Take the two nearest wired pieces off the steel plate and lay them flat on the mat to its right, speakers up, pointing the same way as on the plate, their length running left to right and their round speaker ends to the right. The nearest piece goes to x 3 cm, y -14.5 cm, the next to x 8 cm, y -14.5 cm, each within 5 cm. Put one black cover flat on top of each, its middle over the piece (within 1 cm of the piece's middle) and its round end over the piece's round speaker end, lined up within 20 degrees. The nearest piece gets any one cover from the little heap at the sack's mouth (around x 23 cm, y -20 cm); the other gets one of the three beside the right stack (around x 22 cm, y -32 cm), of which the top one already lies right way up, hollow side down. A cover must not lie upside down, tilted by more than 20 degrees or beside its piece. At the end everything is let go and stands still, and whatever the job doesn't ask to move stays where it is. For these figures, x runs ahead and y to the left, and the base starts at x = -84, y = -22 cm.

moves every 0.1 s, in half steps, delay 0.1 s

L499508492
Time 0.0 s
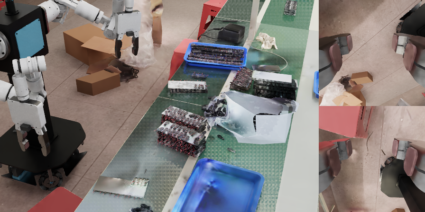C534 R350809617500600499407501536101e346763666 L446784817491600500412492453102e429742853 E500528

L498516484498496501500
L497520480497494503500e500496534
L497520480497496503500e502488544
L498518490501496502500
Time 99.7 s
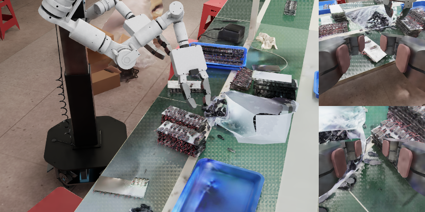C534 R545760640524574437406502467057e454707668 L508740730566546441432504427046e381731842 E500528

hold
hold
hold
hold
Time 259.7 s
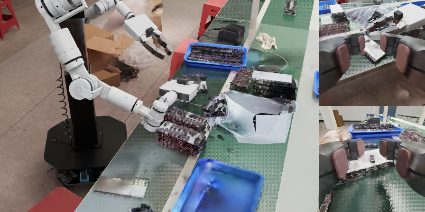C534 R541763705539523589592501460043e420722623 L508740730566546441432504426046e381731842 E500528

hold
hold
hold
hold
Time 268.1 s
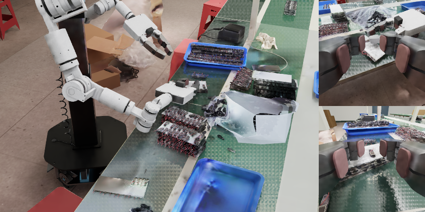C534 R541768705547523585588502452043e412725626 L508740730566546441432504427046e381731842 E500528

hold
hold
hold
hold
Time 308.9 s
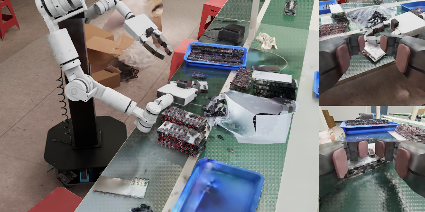C534 R543771707547523585587503451020e414725629 L508740730566546441432504427047e381731842 E500528

hold
hold
hold
hold
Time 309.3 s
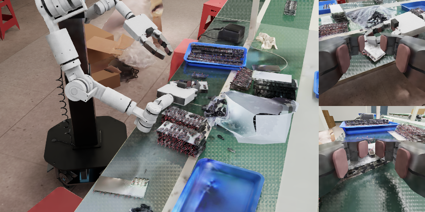C534 R543771707547523585587503451020e414725629 L508740730566546441432504427046e381731842 E500528

hold
hold
hold
hold
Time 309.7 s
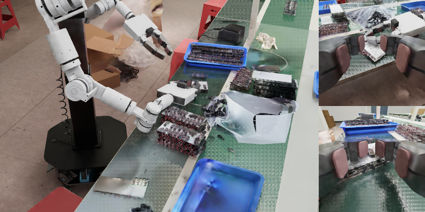C534 R543771707547523585587503451020e414725629 L508740730566546441432504427046e381731842 E500528

hold
hold
hold
hold
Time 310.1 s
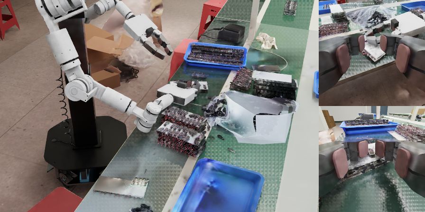C534 R543771707547523585587503451020e414725629 L508740730566546441432504427046e381731842 E500528

hold
hold
hold
hold
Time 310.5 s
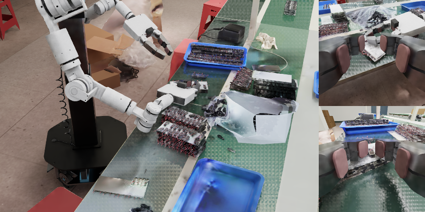C534 R543771707547523585587503451020e414725629 L508740730566546441432504427046e381731842 E500528

hold
hold
hold
hold
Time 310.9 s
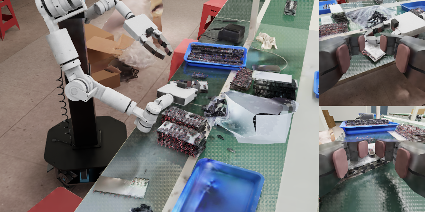C534 R543771707547523585587503451020e414725629 L508740730566546441432504427046e381731842 E500528

hold
hold
hold
hold
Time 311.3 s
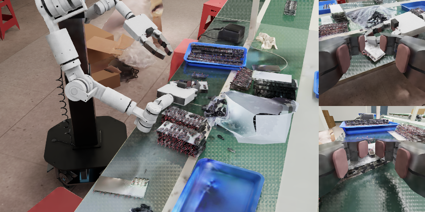C534 R543771707547523585587503451020e414725629 L508740730566546441432504427045e381731842 E500528

hold
hold
hold
hold
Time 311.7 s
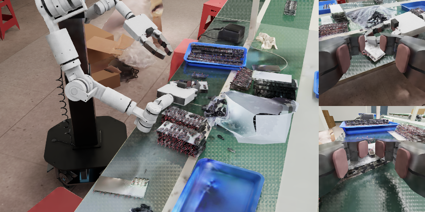C534 R543771707547523585587503451020e414725629 L508740730566546441432504427045e381731842 E500528

hold
hold
hold
hold
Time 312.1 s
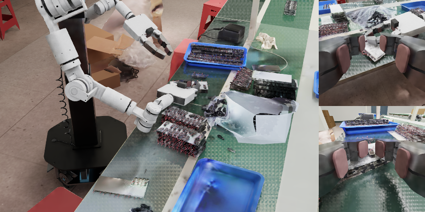C534 R543771707547523585587503451020e414725629 L508740730566546441432504427045e381731842 E500528

hold
hold
hold
hold
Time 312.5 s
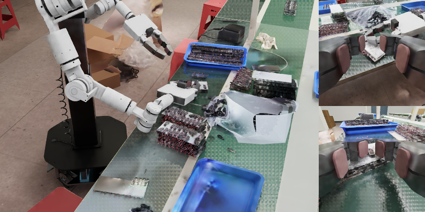C534 R543771707547523585587503451020e414725629 L508740730566546441432504427045e381731842 E500528

hold
hold
hold
hold
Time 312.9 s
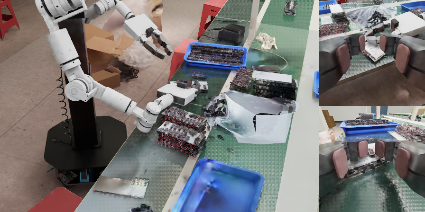C534 R543771707547523585587503451020e414725629 L508740730566546441432504427045e381731842 E500528

hold
hold
hold
hold
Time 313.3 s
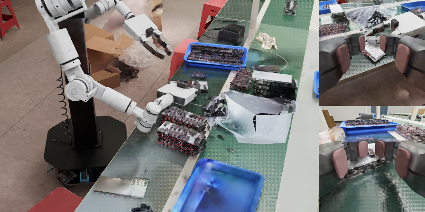C534 R543771707547523585587503451020e414725629 L508740730566546441432504427046e381731842 E500528

hold
hold
hold
hold
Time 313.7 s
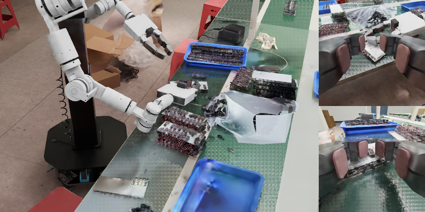C534 R543771707547523585587503451020e414725629 L508740730566546441432504427046e381731842 E500528

hold
hold
hold
hold
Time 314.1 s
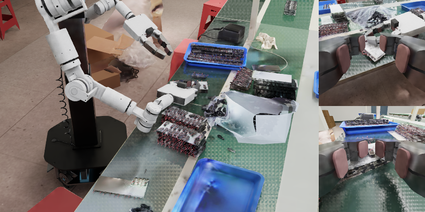C534 R543771707547523585587503451020e414725629 L508740730566546441432504427046e381731842 E500528

hold
hold
hold
hold
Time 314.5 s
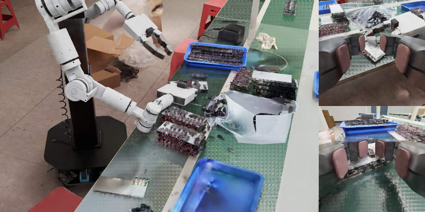C534 R543771707547523585587503451020e414725629 L508740730566546441432504427046e381731842 E500528

hold
hold
hold
hold
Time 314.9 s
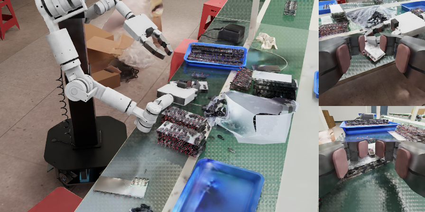C534 R543771707547523585587503451020e414725629 L508740730566546441432504427047e381731842 E500528

hold
hold
hold
hold
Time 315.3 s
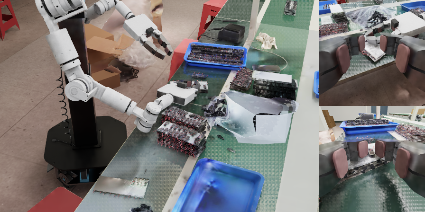C534 R543771707547523585587503451020e414725629 L508740730566546441432504427047e381731842 E500528

hold
hold
R499494496
R499488492
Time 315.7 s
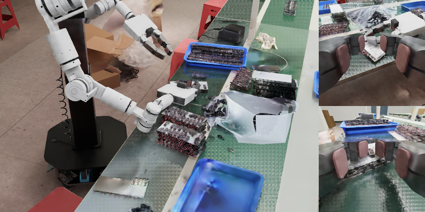C534 R543771707547523585587503451020e414725629 L508740730566546441432504427047e381731842 E500528

R492486487496498501500
R484486482492498503500
R482486480492498503500
R482488482491498505500
